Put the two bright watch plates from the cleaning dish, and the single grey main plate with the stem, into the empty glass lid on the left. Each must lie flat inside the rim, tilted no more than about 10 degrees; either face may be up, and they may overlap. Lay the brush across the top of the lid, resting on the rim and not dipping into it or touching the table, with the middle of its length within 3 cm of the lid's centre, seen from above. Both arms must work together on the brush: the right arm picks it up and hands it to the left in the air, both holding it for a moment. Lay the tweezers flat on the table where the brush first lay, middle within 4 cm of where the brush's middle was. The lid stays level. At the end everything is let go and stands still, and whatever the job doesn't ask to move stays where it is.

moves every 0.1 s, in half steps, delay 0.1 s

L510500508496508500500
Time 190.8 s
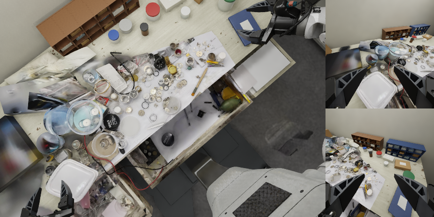C583 R572670339427557537544498590080e664604256 L420671206476558578595498530081e508659143

L522500516492516502500
L537500527486530504500e471470449
L547500535482538504500e457458435
L559504539476546505500
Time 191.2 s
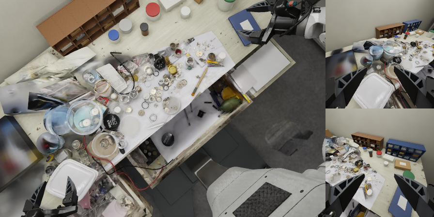C583 R572670339427557537544498590080e664604256 L426670211487562577599501516081e504655137

L567502547474554507500
L567500551474556509500e409438464
L565498551474556509500e397426472
L565510547470558507464
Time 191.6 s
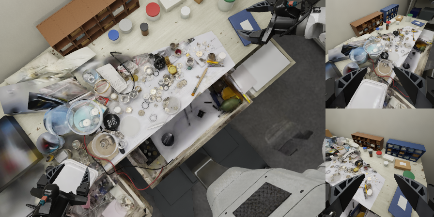C583 R572670339427557537544498590080e664604256 L439671221512575566597505477081e489645130

L561512549472558507464
L553514551478556512478
L545518551484556516500e413440548
L541524551490556518500e429454552
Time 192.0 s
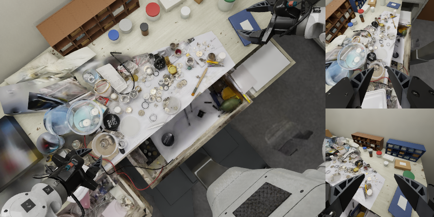C583 R572670339427557537544498590080e664604256 L453675231530586542579502439045e470635136

L533530545495556524500
L535536551499556524500
L539540555498556520500
L539546555496558520500e476502581
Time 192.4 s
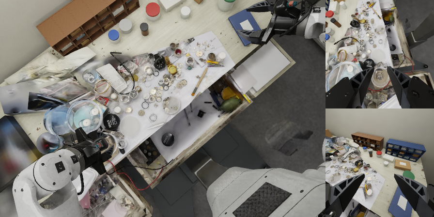C583 R572670339427557537544498590080e664604256 L461683240529592525546509412044e461632148

L535548555498558522500e480500580
L531548555498556522500
L535550555498556520500
L539552555496558520500
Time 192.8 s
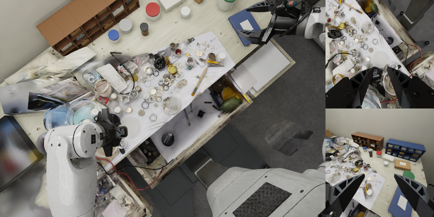C583 R572670339427557537544498590080e664604256 L466693249523597513509511401044e459633162

L539552553496556520500e498494582
L537548551498554520500e498486578
L529546547498554522500
L527540541496544516500
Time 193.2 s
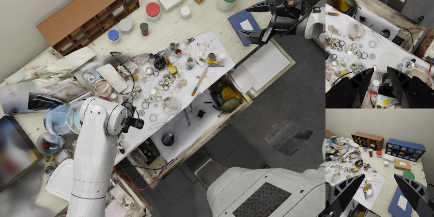C583 R572670339427557537544498590080e664604256 L474706260509600503462506408044e459634180

L527534535496536512500
L517522528500526510500e497478544
L514516518500518506500e489470534
L496504508500508506500
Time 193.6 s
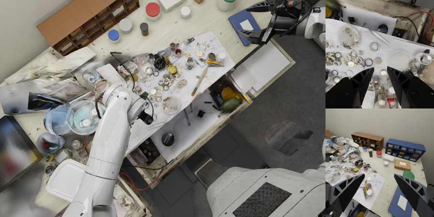C583 R572670339427557537544498590080e664604256 L479712266502600500441501420044e462633190

L500498504
hold
hold
hold
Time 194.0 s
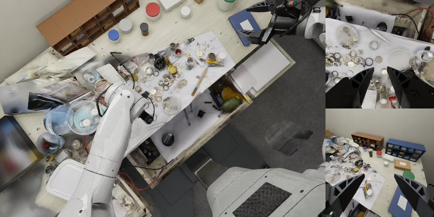C583 R572670339427557537544498590080e664604256 L479713267500600501439500421044e461631192

hold
L500506500500510500492
L502512500498518500492
L506520500498530500500
L510524502500540500500e494482516
L510526500500540500500e494480516
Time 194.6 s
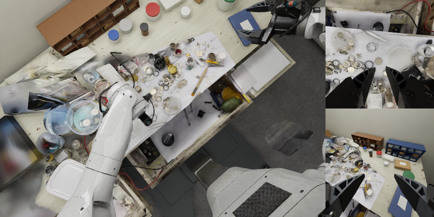C583 R572670339427557537544498590080e664604256 L480716267501600500426500433037e461631193

L502524502500542502500
L504522502500532500500
L506520500500520500500
L504522500500510500500
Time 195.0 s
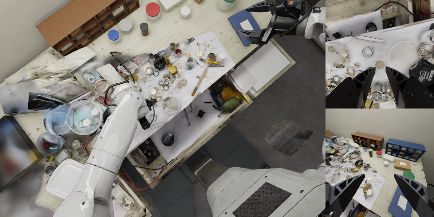C583 R572670339427557537544498590080e664604256 L481721267500600500411500454037e461629195

L504526498
L502516498
L504506498
hold
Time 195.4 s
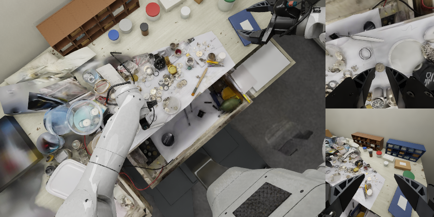C583 R572670339427557537544498590080e664604256 L481724267500600500410500457037e462630195

hold
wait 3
L500502500
L500504500
hold
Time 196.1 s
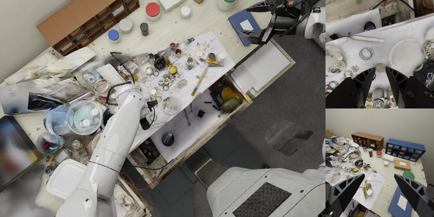C583 R572670339427557537544498590080e664604256 L482724267500600500410500457037e462630195

L502504500
L500504500
L500504500e496490508
L500504500e496488510
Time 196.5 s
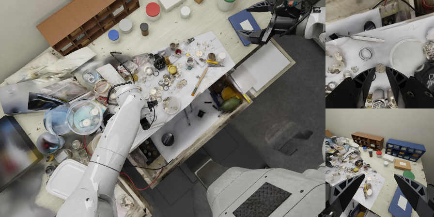C583 R572670339427557537544498590080e664604256 L482725267501600500410501457037e462630196

L496502502
hold
L500502502
L500504502
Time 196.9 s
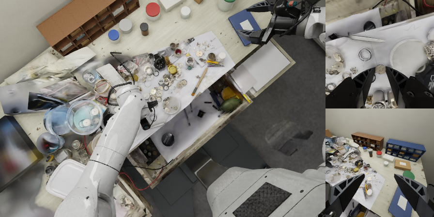C583 R572670339427557537544498590080e664604256 L482726267500600500410500457037e462629197

L500504500
L500500500
hold
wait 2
L500500500500500500482
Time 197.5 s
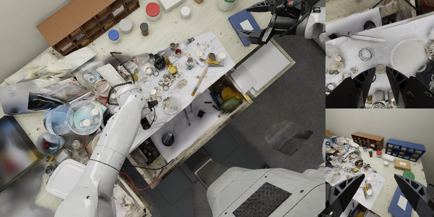C583 R572670339427557537544498590080e664604256 L482726267500600500410500457037e462629197

L500500500500500500482
L500500500500500500491
L500500500500500500492
L500500500500500500492
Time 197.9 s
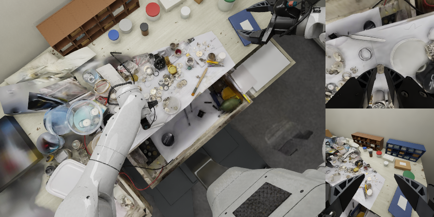C583 R572670339427557537544498590080e664604256 L482726267500600500410500457027e461629197

L500500500500500500492
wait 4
L500482500
L500462500
L482452492502492500490
L468454485502484500490
L441474463500472502490
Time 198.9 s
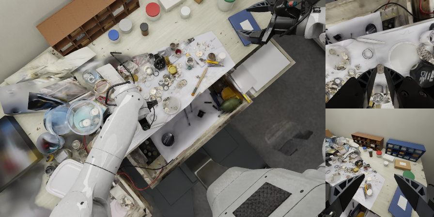C583 R572670339427557537544498590080e664604256 L482720266501600500410501455027e460627195

L427490450500464502490
L431508448500468502490
L449518459500474500490
L476530479500486500490
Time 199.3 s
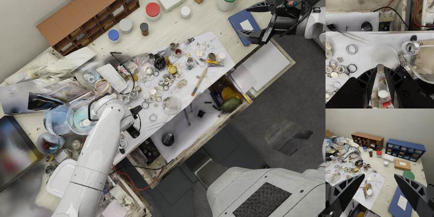C583 R572670339427557537544498590080e664604256 L469718257500600500424500435027e455624185

L490536492
L500530498
L500522498
L500510500500502500514
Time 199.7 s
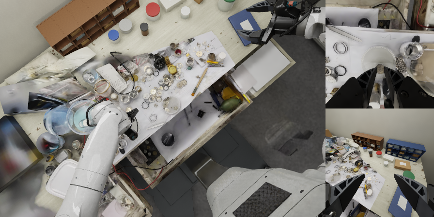C583 R572670339427557537544498590080e664604256 L467724255500600500427500432027e455626183

L500502500500502500510
L500500502500500500506
hold
hold
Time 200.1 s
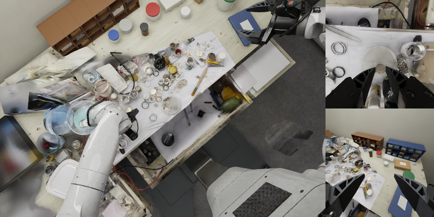C583 R572670339427557537544498590080e664604256 L467725255500600500426500432037e455626183

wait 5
L500482500
L500462500
L508456506502510500500
L516462510502518500500
L536478517500534500500
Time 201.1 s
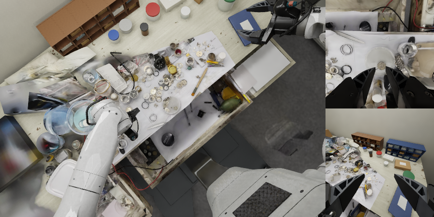C583 R572670339427557537544498590080e664604256 L468719255500600500423500436037e454625183

L552492521500550500500
L569498526500558500500
L571500528500560500500
L573500530502562500492
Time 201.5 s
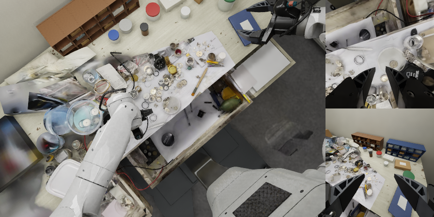C583 R572670339427557537544498590080e664604256 L479717260500600499405500468037e456624189

L573500528502560500492
L575500526500560500500
L573500528500562500500e514438586
L563498529500560502500e518420596
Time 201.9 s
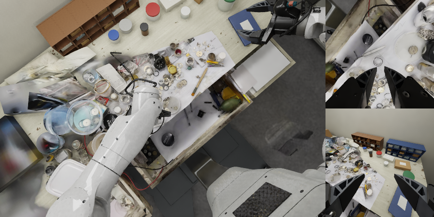C583 R572670339427557537544498590080e664604256 L495718265502600500401502513029e460623200

L549492531502560506500
L543494527502550504500
L540498519500540502500e533458557
L526498513500528502500e529458547
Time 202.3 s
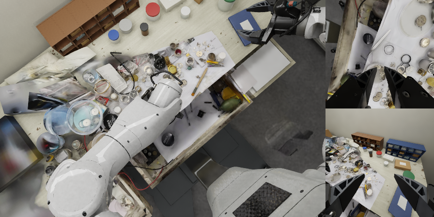C583 R572670339427557537544498590080e664604256 L507718270501600500413501550029e465612214

L514496512500520502500
L502498508500508502500
hold
Le502492506
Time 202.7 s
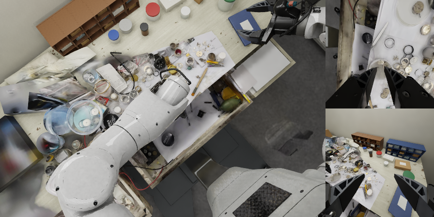C583 R572670339427557537544498590080e664604256 L510717272500600500420500560029e469607220

Le502492506
hold
hold
hold
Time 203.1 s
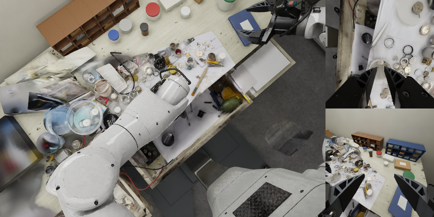C583 R572670339427557537544498590080e664604256 L510717272500600500420500560029e469606221

L496518496
L492534492
L494538490e516496516
L500532494e523488524
L496514502
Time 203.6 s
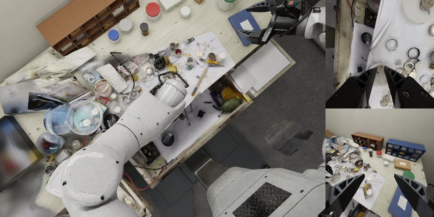C583 R572670339427557537544498590080e664604256 L509723271501600500419501559029e470607222

hold
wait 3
L500502500
L500506500e510488510
L500508498e510490512
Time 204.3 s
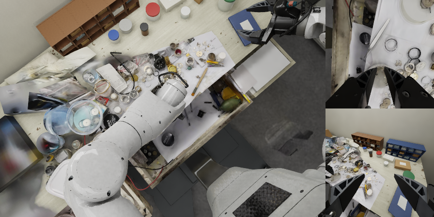C583 R572670339427557537544498590080e664604256 L509725271500600500419500559029e472606224

L498504498
hold
L500502498500502500488
L500502498500502500488
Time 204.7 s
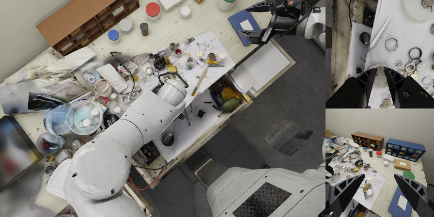C583 R572670339427557537544498590080e664604256 L509725271500600500420500560027e473604225

L500502496500500500493
L500502496
L502502496
L500502496
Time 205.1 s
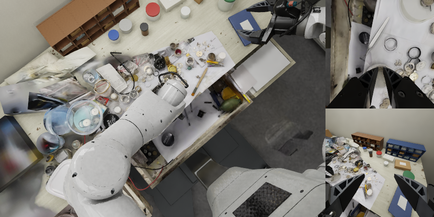C583 R572670339427557537544498590080e664604256 L509725271500600500420500560022e473604225

L500502496498500500506
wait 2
L500500496
L500500500
hold
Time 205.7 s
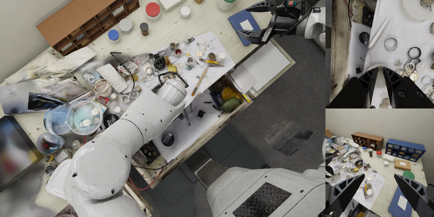C583 R572670339427557537544498590080e664604256 L509725271500600500420500560022e473604225

hold
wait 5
L500480500502498500500
L500462500502494500500
L488454500502482500500
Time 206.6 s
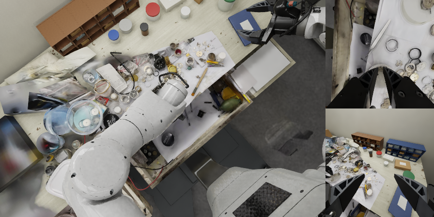C583 R572670339427557537544498590080e664604256 L509723270500600499419500559021e473603225

L476460497502472500500e484454492
L460476483502458500500e476462483
L439486477502448504500
L437496467500440500500
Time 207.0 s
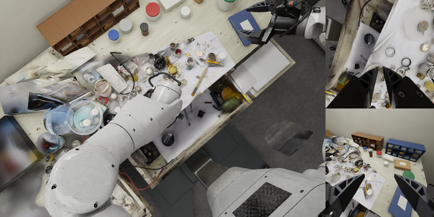C583 R572670339427557537544498590080e664604256 L504717267500600500407500537021e468597221

L437496465500438500500
L437496465502436500500
L439496465502436500500
L437496463500436500500
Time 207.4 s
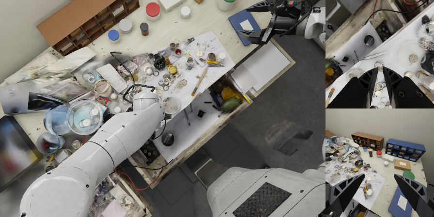C583 R572670339427557537544498590080e664604256 L493717260500600500400500497021e460597212

L437496463500436500500e460514431
L441496465500438500500e464516429
L447498465502442498500
L459506475502456500500
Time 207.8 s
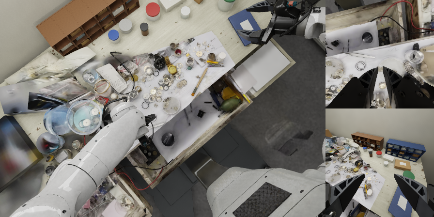C583 R572670339427557537544498590080e664604256 L479717252500600500415500448021e452599199

L470514483500468500500
L484526494500484500500
L490536500
L498530502
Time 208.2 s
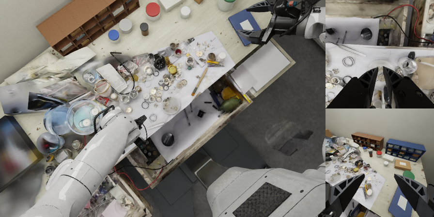C583 R572670339427557537544498590080e664604256 L474722248500600500426500433021e450602194

L498520500
L498508504500500500514e500512496
L498502504500500500509e500508494
L498498502
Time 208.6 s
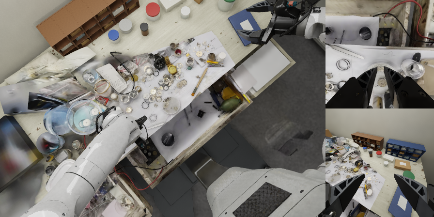C583 R572670339427557537544498590080e664604256 L475725248501600500426500433029e451605195

L496498500
L496498502
L496498502
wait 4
L498482502
L500464500
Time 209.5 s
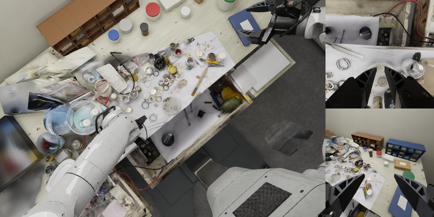C583 R572670339427557537544498590080e664604256 L474725248500600500426500433030e451605194

L518456512
L532458521
L563476541502498500500
L587494552
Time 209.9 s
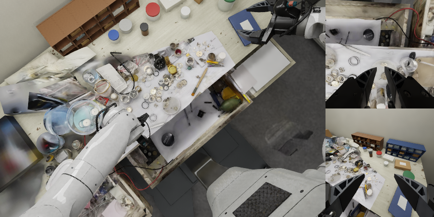C583 R572670339427557537544498590080e664604256 L478717251500600500427500432030e451603196

L607502556500500498500e537544559
L609502558500498498500e545550561
L613504556
L609504554500498498500
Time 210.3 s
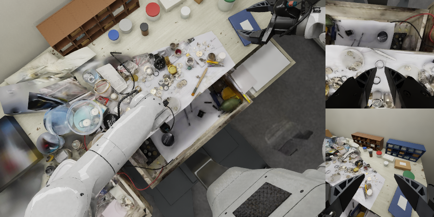C583 R572670339427557537544498590080e664604256 L497717263500600500429500430030e459609207

L591502546
L577502536
L553502525e535526523
L538500517e524524513
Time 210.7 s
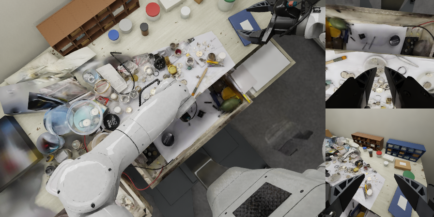C583 R572670339427557537544498590080e664604256 L513717271500600501429500429030e468613218

L522502508
L510500504
hold
hold
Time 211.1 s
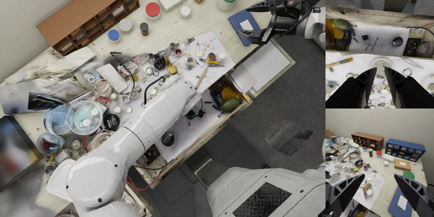C583 R572670339427557537544498590080e664604256 L517717273500600500429500429030e471616219

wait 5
L506516496
L508530492500498500500
L508536490
L504534494
L502526496
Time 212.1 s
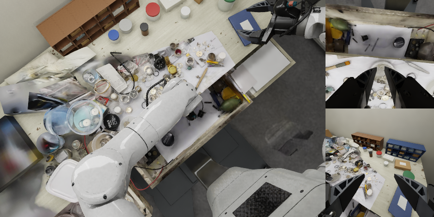C583 R572670339427557537544498590080e664604256 L518722272500600501430501429030e472619219

L502518496
L502508498500500500481
L500504498500500500481
L500502498500500500490
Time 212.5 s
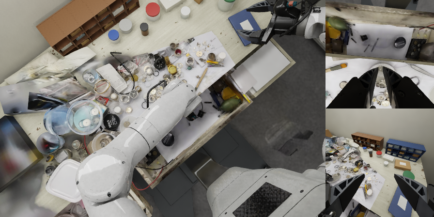C583 R572670339427557537544498590080e664604256 L518725272500600501430500429019e474620219

L500502498500500500495
L500502498500500500495
L500504498
L500504498
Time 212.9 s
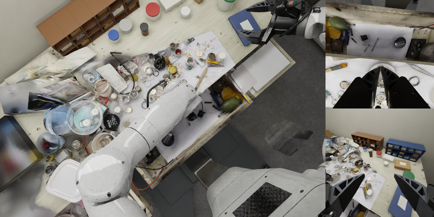C583 R572670339427557537544498590080e664604256 L518725272500600501430501429012e473620219

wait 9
L500498498
L500492498
L498488498498490500516
L494484500498480500517
L496486500500480500509
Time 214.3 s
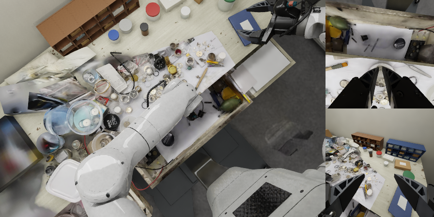C583 R572670339427557537544498590080e664604256 L518723272500600500434500425023e473620219

L498490500500482500500
L498494500500490500500
hold
hold
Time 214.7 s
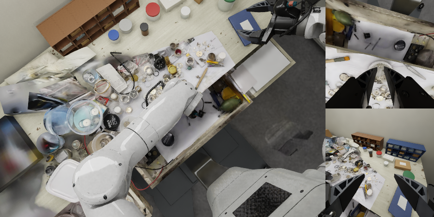C583 R572670339427557537544498590080e664604256 L518722272500600500441500419028e472620218

hold
L502506498500496500500
L504512496500494498500
L504516498
L502516500
